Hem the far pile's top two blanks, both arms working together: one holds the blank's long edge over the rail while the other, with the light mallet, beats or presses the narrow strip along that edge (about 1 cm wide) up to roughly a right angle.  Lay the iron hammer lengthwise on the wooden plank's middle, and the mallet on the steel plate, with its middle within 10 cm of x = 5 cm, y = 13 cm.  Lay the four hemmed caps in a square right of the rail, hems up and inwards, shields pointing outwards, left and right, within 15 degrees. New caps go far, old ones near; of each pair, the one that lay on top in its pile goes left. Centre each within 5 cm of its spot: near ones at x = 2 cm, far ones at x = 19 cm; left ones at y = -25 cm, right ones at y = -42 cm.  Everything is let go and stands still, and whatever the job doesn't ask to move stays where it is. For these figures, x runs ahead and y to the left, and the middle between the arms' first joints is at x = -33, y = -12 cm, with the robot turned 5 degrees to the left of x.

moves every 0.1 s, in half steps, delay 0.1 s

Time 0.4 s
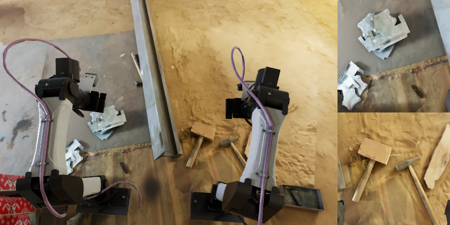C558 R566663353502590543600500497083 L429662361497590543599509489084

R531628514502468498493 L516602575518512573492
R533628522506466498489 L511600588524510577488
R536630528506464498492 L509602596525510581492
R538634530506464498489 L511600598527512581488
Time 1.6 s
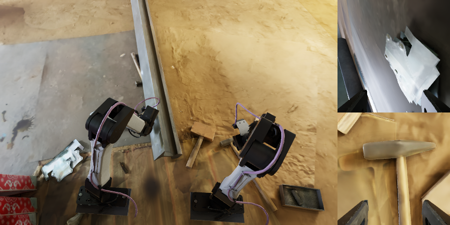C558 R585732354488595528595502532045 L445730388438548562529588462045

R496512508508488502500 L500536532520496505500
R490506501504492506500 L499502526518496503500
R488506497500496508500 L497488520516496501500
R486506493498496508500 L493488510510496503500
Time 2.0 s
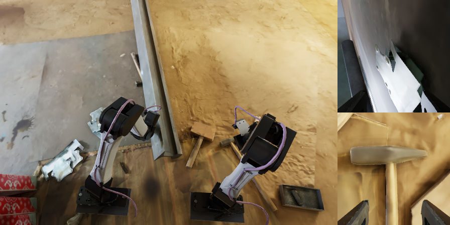C558 R587733356490594531593497537044 L446737392438542566526591467045

R485506491498498508500 L490492505506494504500
R485506491496498508500 L488496501502494506500
R487506491496500506500 L488498499502494506500
R490504493496500504500 L490500501500494506500
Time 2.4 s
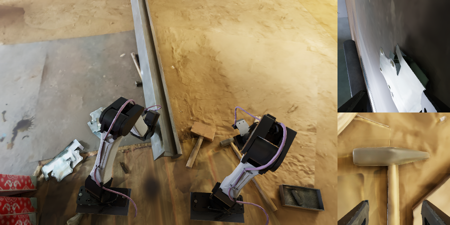C558 R586734356488594532593499538044 L446736393438540567527591470045

R494502494 L494500500
R496502496
hold
L498504496
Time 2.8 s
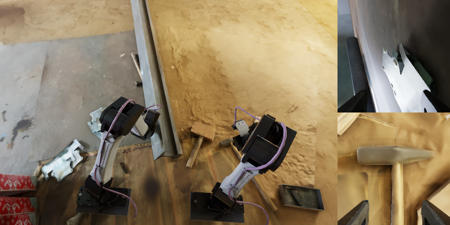C558 R585734355487594531592501538044 L445736393436539566525592471045

L500504498
hold
hold
hold
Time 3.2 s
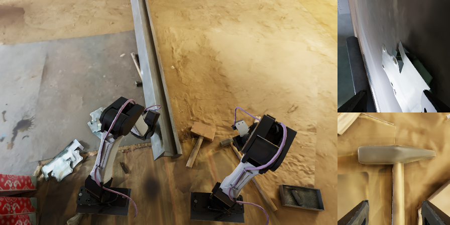C558 R585734355487594531592501538044 L445736393435539566525592470045

hold
hold
R502508502 L500502500
R502516502 L498506500
R504538504498500500500 L496514498498500500500
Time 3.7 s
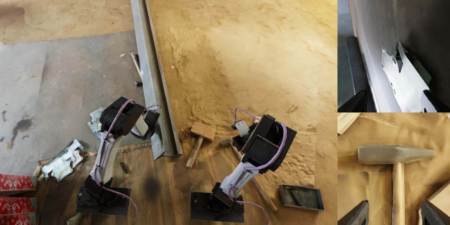C558 R585735355486594530592501538044 L445737393435539565525592470045

R506556508 L494522496496500500500
R509564514500500498500 L494526498496500502500
R511564519 L494526500496500502500
R511546523504500494500 L494518506
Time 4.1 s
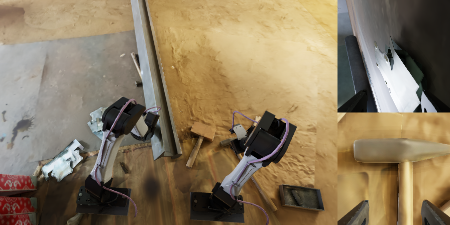C558 R584744354483595526592506538044 L444740391434540564524592467045

R512534527506500494500 L493510510500498500500
R510522530508500494500 L495504510
R512520529508500494500 L497502510
R512514527506500494500 L498502504
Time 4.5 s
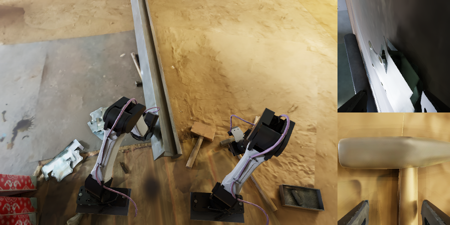C558 R583751354483595526592506538044 L442742392433540563524592468045

R511508525506500494500 L500502504
R511500525506500494500 L502500504
R511498523506500494500 L502500504
R511496521506500494460 L502500504
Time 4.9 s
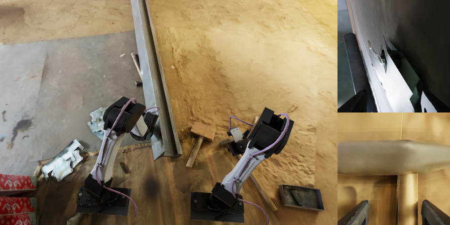C558 R583753355483595526592506538044 L442743392433540563524592468045

R509496520504500494460 L502500504
R505498514502500498476
R501498510502500498484
R501498510502500498484
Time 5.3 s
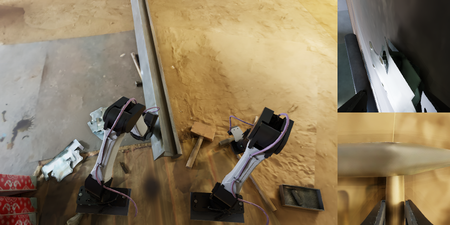C558 R584753357485595528593503538016 L442742393433539563523592468045

R501498510502500498484
R502498508
R502498508
R502486508
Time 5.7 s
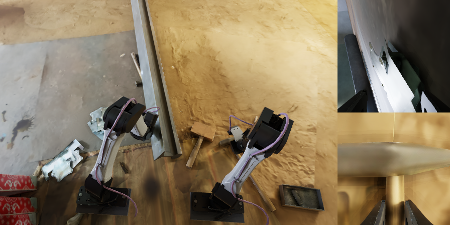C558 R584753357486595528593503537016 L442742393433540563523592467045

R502472506
R504440508
R511408509
R540398532506518498490
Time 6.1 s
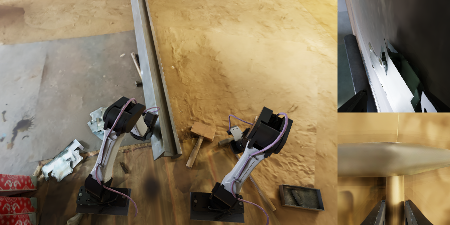C558 R583752356485596525592505538016 L442743393433540563524591467045

R572400562512534495490
R609428588514556493490
R630448599514572493490
R644470600512584495490
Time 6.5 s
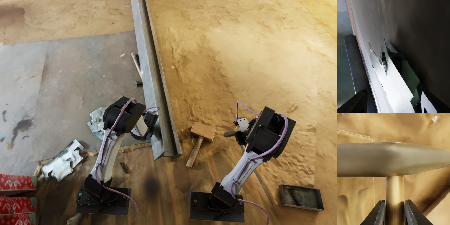C558 R591741365490595529597503524016 L442743393433540563524591467045

R645484594510588497490
R641482590510586495490
R641474590512584493490
R620466573514570493490
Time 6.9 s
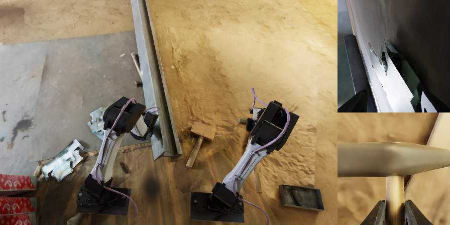C558 R610743380502595531599502485016 L442743393433540563524591467045

R599462555514556491490
R568462528512536493490
R549464513510522493490
R541464512510514491490
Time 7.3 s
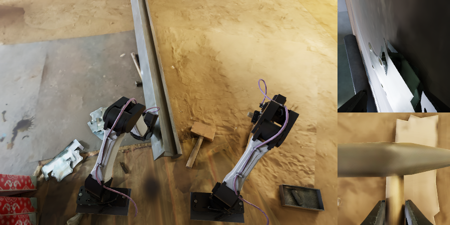C558 R619743387510595530593502462016 L442743393433540563524591467045

R541462514509510489490
R543460518511508487490
R543460520513506487490
R541462520513504487490
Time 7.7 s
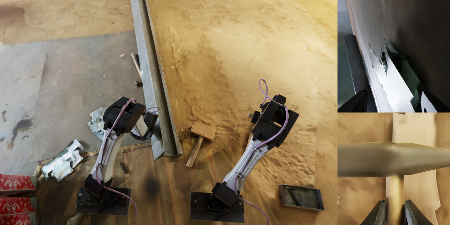C558 R619743386510595529591503459016 L442743393433540563524591467045

R533464520511502489490
R523470519510500491490
R511474517508498494490
R505482512506498496490
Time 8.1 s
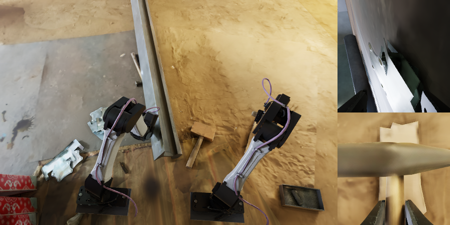C558 R624741388514594531590501457016 L442743393433540563524591467045

R500484506
R500486504
R500486504
R500488502
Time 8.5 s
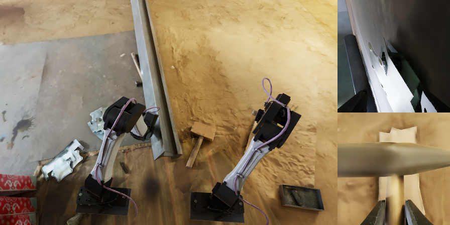C558 R624740388515593532590500457016 L442743393433540563524591467045

R500490502
R498494500
hold
R496506496
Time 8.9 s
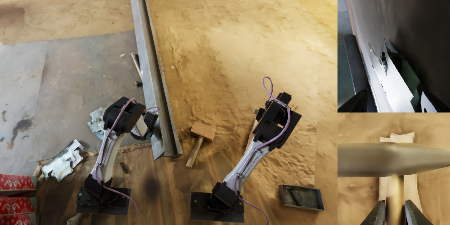C558 R625738389516593534590500457016 L442743393433540563524591467045

R496508496
R496508496
R496508496
R496506496
R498506496
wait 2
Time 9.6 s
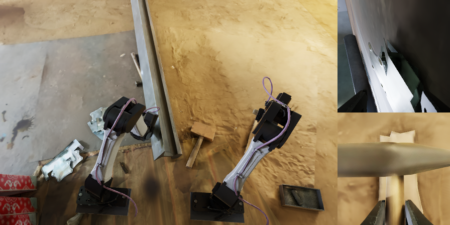C558 R625739388516593533590500457016 L442743393433540563524591467045

hold
R506506508 L498502502500498500500
R513512513498500498490 L496502502
R528526531494500494490 L490504507500496498500
R545540546489500491490 L486504509502494498500
R538560534488502493490 L483506513502494498500
R515576509484500499490 L485508515502494500500
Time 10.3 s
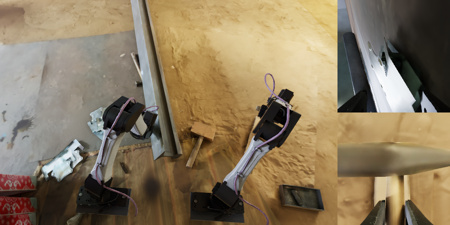C558 R631737395520591536590497457016 L441743394432540562525591468045

R491582486480500505490 L485508515502494500500
R487578487482500507490 L485506515502494500500
R492562492486500505490 L485504515502494500500
R496548498490500503490 L483504513502494500500
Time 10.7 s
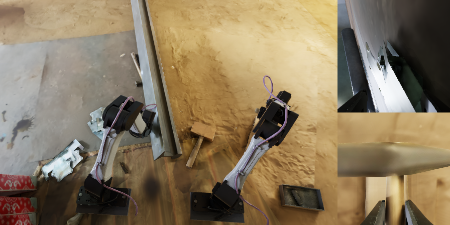C558 R631745395519593531590496457016 L438745396430540560526592470045

R496536500492500500490 L487504511
R498530500492500500490 L490504507
R496532498492500500534 L496502504
R496532498492500500534 L500498504
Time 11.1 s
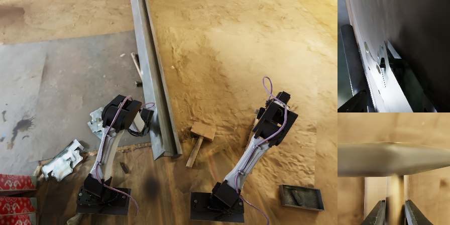C558 R631746395519593531590496457019 L436745398429540558527592471045

R494534494490500503526 L502498504
R483548481484500507500 L502498504
R476556471482500509500 L502498504
R476558469482500509500 L502498504
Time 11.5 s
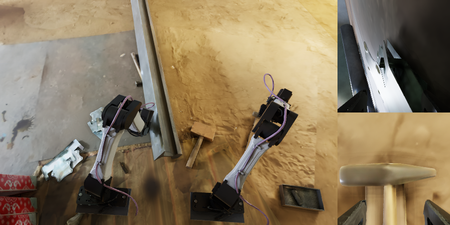C558 R633744399521591535590495458049 L436745398429540558527592471045

R480550469484500509500
R487518475490502505500 L500492502502500498460
R491486482 L500488500502500498460
R493440484504500496500 L500478500504500498476
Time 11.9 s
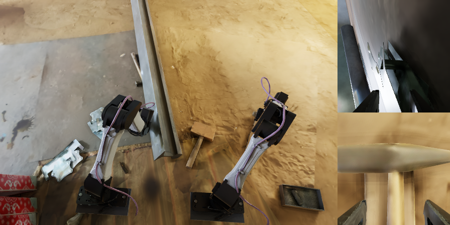C558 R630750395518594528591495458049 L436744398428538558527592473015

R493398486510500493500 L502476496502502496495
R479358487510500495500 L511458487506502506500
R470330494510500495500 L519442479515500513500
R425372482510500499500 L519442481515502513500
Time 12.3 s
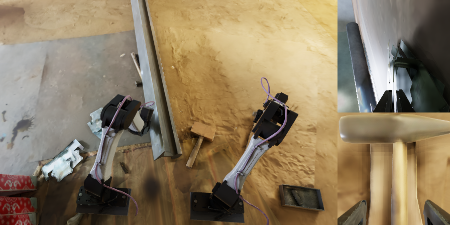C558 R626743390516595525591496458049 L435741398427534559524594476003

R378430465508502506500 L517444487512506507498
R345480451509502510500 L516426495510512501499
R343496459513504509500 L514402501512516499499
R356484474520508505506 L520386507512522499499
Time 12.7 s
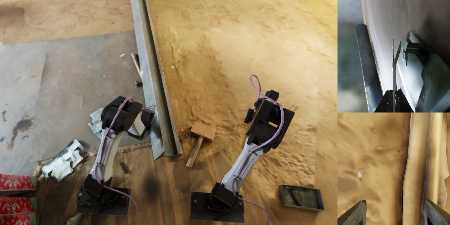C558 R605735380511597523592499461049 L436736394427529561518595476002

R367470489528510502506 L523384509512526497499
R368468495530512502500 L520408507510524499499
R365474491528512502500 L518430505508520500499
R363480488526514505500 L516456507506514500499
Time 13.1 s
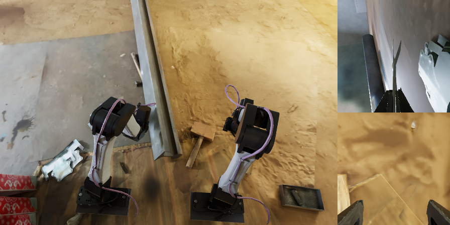C558 R578737372507597525593503462054 L438722395433527569516596478002

R363482484526514507500 L512470505504508498499
R367482485526516507505 L510474505506506496499
R371484487526518507505 L510474503506504496499
R404482497524518507500 L510474503506504496499
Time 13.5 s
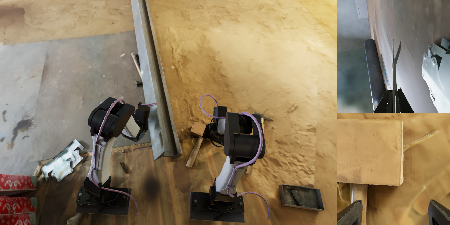C558 R553739364504596529593507464057 L438721395435527571514596477002

R434480506522520507500 L508474502506502496499
R475476517520520505500 L508480502506502498499
R497474522518518503500 L506492498
R503474522514512501500 L504502496
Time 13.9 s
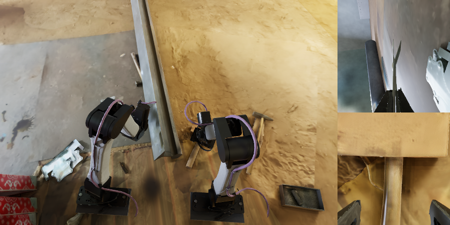C558 R542740361503595532591510461059 L439717396436526573516597479002

R503476518514508501500
R503476518512506501500
R503476518512506501500
R503480514510504501500
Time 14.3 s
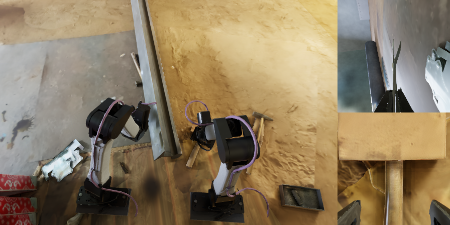C558 R542738362504594534590512458059 L439718395437526573515597479002

R502490508506502500500
hold
hold
hold
